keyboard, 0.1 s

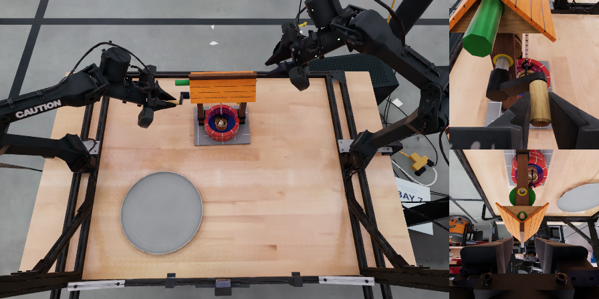R 134 619 475, -76 64 -4, 5 0 -100, 32. L -144 723 429, 86 50 3, 4 0 -100, 15. Camera 933, 2 93 36, 100 -2 0

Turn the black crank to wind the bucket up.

L> r4 w4 x15
